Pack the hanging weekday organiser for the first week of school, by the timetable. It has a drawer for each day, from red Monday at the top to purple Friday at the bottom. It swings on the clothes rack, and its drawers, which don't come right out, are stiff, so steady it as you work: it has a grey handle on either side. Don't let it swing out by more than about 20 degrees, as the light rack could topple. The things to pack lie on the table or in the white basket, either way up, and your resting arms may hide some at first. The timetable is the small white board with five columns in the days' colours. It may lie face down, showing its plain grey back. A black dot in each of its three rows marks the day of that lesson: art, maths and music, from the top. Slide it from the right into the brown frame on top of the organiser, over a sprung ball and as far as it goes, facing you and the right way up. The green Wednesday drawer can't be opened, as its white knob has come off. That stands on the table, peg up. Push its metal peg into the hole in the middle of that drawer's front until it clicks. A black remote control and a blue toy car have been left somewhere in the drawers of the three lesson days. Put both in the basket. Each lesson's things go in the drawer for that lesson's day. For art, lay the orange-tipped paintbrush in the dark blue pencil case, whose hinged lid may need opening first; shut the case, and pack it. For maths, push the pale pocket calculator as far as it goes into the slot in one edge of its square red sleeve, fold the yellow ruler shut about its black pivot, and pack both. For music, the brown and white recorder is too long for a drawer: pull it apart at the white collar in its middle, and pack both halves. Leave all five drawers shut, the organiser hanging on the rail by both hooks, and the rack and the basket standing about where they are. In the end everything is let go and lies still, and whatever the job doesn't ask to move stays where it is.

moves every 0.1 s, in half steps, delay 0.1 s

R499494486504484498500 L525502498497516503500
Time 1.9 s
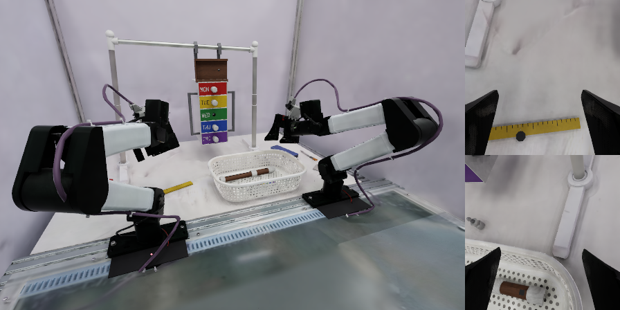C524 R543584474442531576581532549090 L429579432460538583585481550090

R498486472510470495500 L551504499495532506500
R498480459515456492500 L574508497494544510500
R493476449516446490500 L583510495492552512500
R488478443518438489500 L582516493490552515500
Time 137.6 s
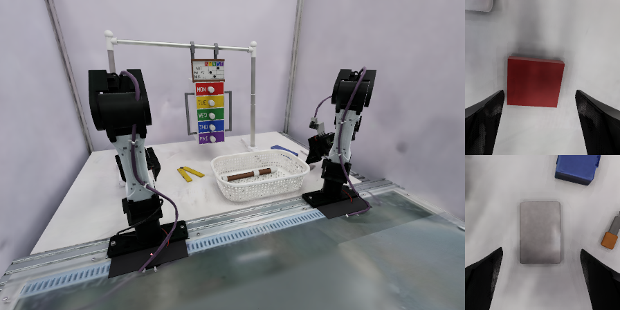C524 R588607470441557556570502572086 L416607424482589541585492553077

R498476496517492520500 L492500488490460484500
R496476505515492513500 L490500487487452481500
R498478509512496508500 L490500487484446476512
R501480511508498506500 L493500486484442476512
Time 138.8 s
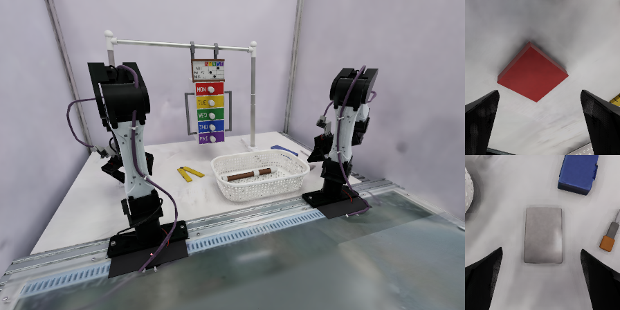C524 R588603470434547558567502575086 L413606423491597520531483594088

L506500484482442469500
L507500482482442469500
L507500482482442469500
L508498481482442469500
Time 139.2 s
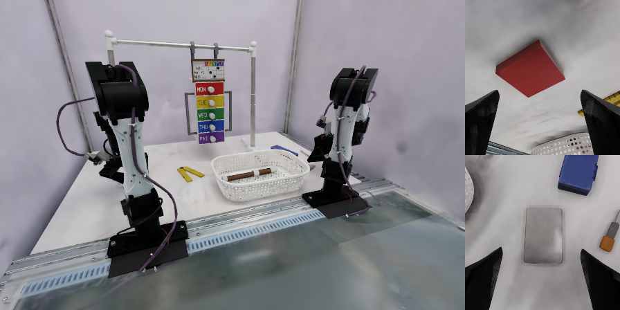C524 R588603470434547558567502575086 L413606422498599515506485599088

L507498482482442469500
L509498484480442468500
L509498484482442466500
L510498482482442466500
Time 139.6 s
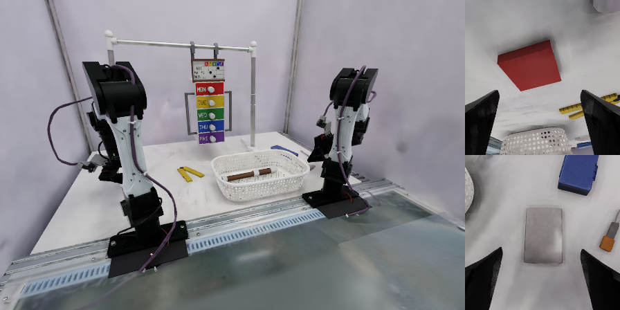C524 R588603470434547558567502575086 L412606422506599512480490598088

L511498483484456473500
L513498485486470480500
L513498488486482486500
L510498488488488490500
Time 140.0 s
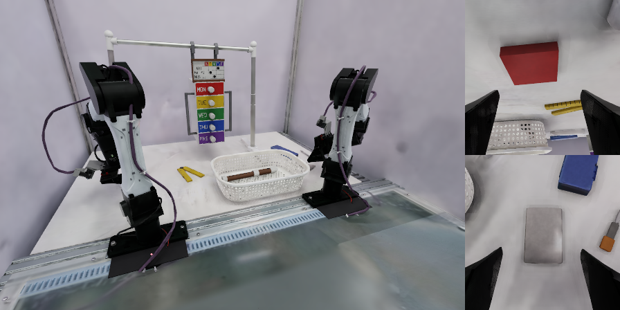C524 R588603470434547558567502575086 L412606422512599511465494594088

L509500486488490490500
L509500486489492491500
L508502488491492492500
L506500490492494494500
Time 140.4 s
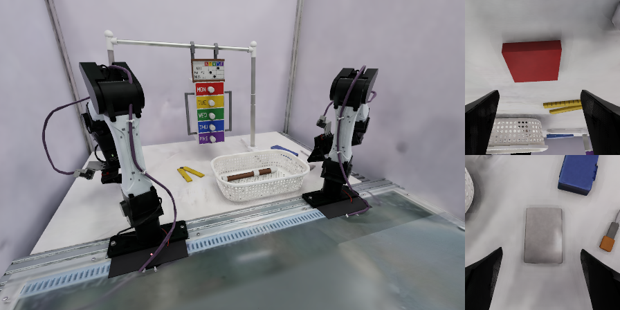C524 R588603470434547558567502575086 L413606421515599509462498593088

L502500494495496496500
hold
hold
hold
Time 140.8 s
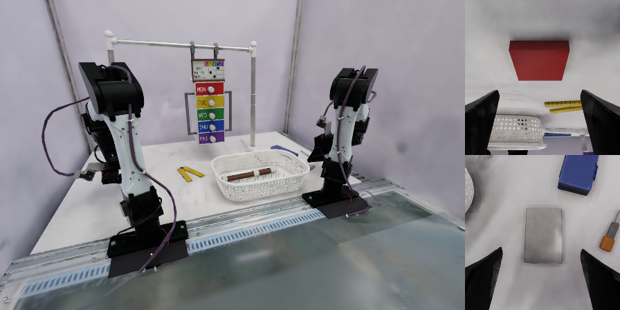C524 R588603470434547558567502575086 L413606420516598506460500592088

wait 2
R502516501 L500514500
R502532501 L500528500
R502532501 L500528500
R500538497 L501538498
R497540495 L502538501
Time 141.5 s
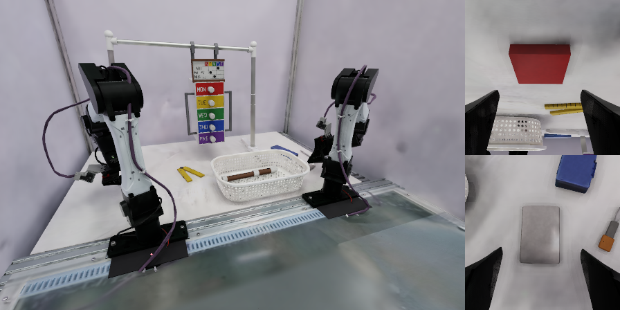C524 R589606471434547558567501575086 L413608420517598506460501592088

R496542492498502499500 L502540501
R496534492 L502532501
R496528492 L502528501
R496528492 L502526501
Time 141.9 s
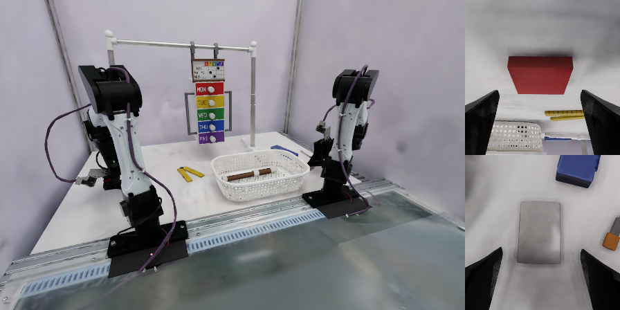C524 R589609471434547559567500575086 L413611420517598506460501592088

R495534490 L503528500
R493536489 L507530498
R495534490 L506530500
R495528490 L506524500
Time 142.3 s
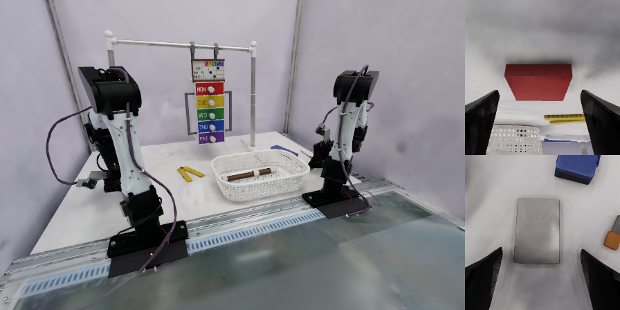C524 R589612471434547559567500575086 L413614420517598506460501592088

R495522490 L506518500
R493518489 L506514500
R493516486495502503500 L507512498
R492514485495502503500 L507512498
